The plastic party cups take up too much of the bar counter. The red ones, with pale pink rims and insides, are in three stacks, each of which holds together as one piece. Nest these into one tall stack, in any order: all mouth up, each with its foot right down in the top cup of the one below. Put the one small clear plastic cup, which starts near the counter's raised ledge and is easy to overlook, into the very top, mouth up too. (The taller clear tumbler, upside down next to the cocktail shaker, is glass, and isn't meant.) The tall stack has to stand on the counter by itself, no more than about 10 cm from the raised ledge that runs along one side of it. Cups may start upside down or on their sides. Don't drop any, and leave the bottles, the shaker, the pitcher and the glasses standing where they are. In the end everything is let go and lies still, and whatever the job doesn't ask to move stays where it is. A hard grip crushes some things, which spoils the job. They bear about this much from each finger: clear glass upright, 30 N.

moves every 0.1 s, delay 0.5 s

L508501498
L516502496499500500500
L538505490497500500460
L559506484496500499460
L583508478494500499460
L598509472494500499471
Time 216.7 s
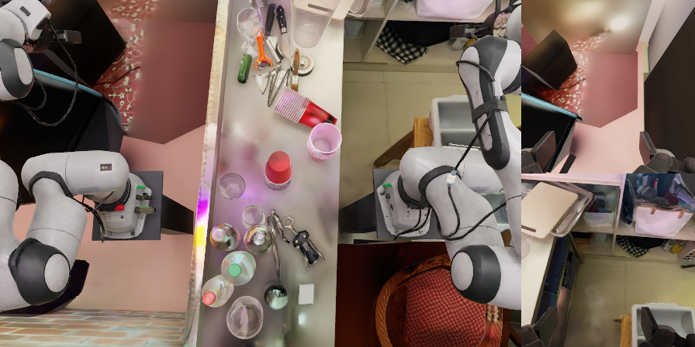C578 R633721390502587548600496502090e615679239 L368725389502589546600499499090e382678239

L602510468494500499487
L601510467495500499500
L597509468495499499500
L595507470494499499500
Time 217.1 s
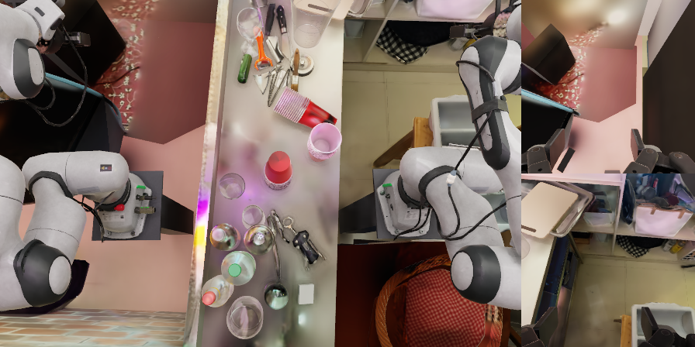C578 R633721390502587548600496502090e615679239 L377727387501591542600499499066e382678239

L598506471492499499500
L603506472491500499500
L606508474489500499500
L606509475488500499500
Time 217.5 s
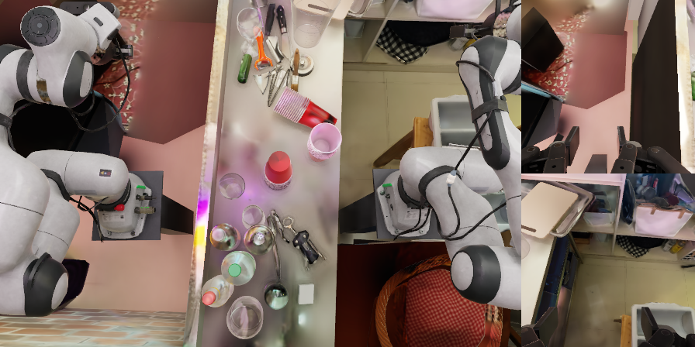C578 R633721390502587548600496502090e615679239 L407731379501593536600500499045e379679238

L606510476487500498500
L605510476487500498500
L604509476487499498500
L603508477488499498500
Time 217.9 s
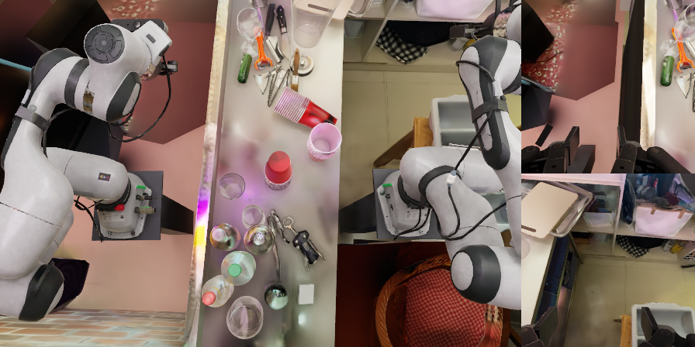C578 R633721390502587548600496502090e615679239 L438735367500595532600500500045e380675242

L604507479488499498500
L604507479488499498500
L607506479488499498500
L590511485490499500500
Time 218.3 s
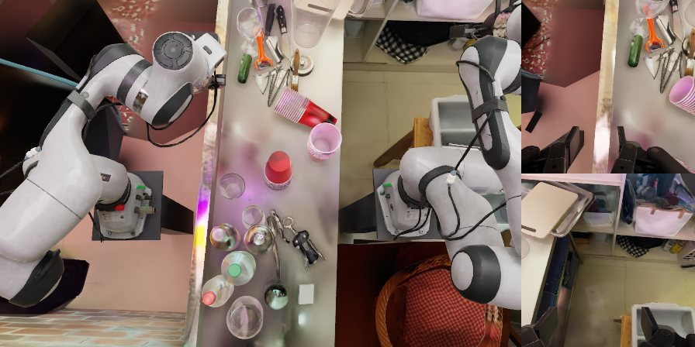C578 R633721390502587548600496502090e615679239 L467739358499597524600501499045e387666254

L580501487490499498500
L556492493491499495500
L551483494492499493500e518500540
L545487495494499495500e531511504
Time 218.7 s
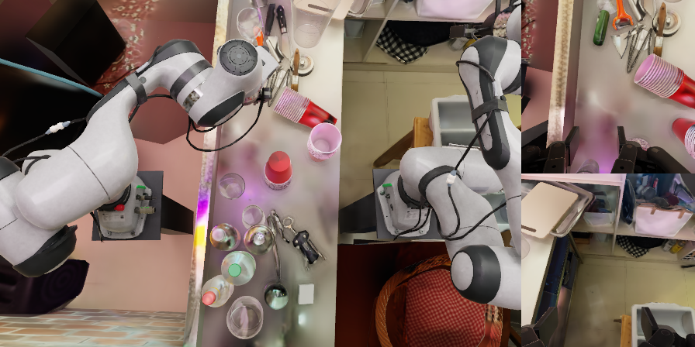C578 R633721390502587548600496502090e615679239 L495744349498599516600502500045e398658272

L557498490496499499500
L564513486498500502500
L570525488501501505500
L571537492504501506500
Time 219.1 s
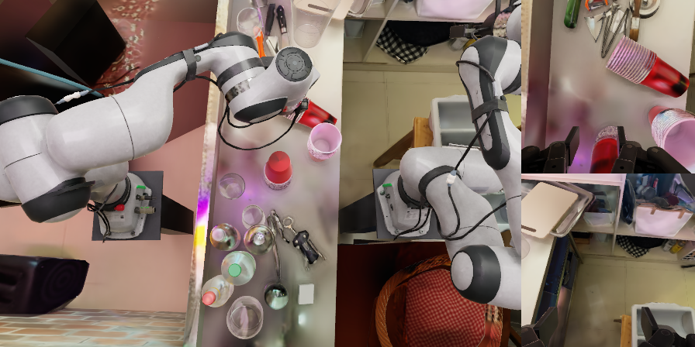C578 R633721390502587548600496502090e615679239 L514746344499600508600501500045e407655291

L572541493504501506500
L566536495503502505500
L560529496502502504500
L546517498501502502500
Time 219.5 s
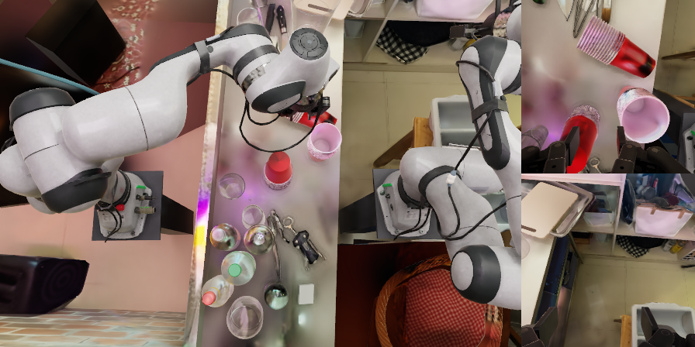C578 R633721390502587548600496502090e615679239 L530743338505600497600495502045e417660292

L535509500
L522502501e521524503
L513497501e513516501
L508496501
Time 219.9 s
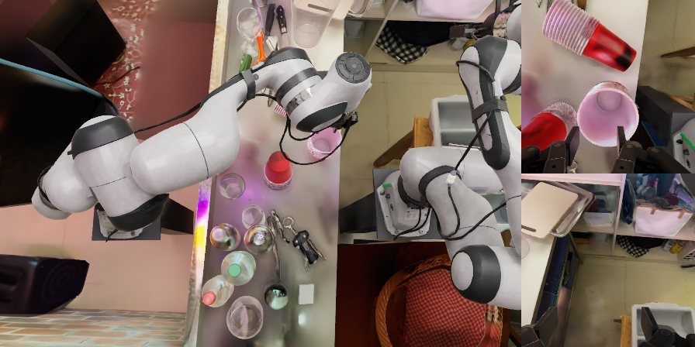C578 R633721390502587548600496502090e615679239 L548756333501600499600499501045e436673287

L506496503
L505497503
L505498503
L504499504
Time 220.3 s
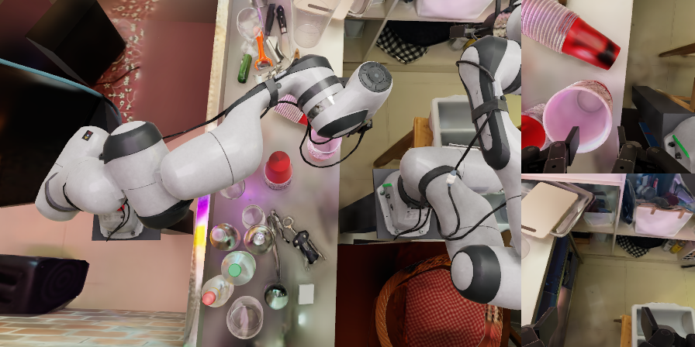C578 R633721390502587548600496502090e615679239 L555759333500600499600500500045e444681288

L503501503
L502502502
hold
hold
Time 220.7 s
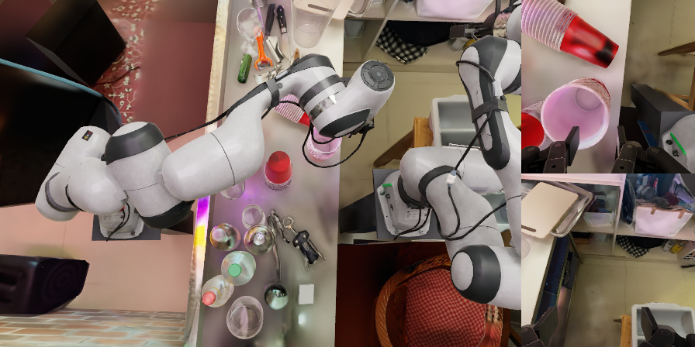C578 R633721390502587548600496502090e615679239 L556758332500600499600500501045e445682287

L499498500
L499498500
L499498500
L499499499
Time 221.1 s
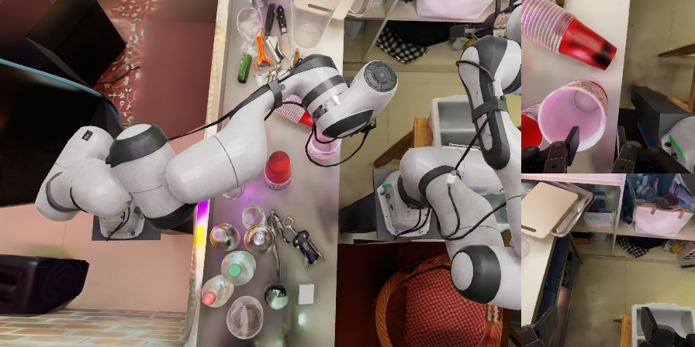C578 R633721390502587548600496502090e615679239 L557758333500600500600500500045e446684287

L499499499
L499499499
L499499499
L499499498
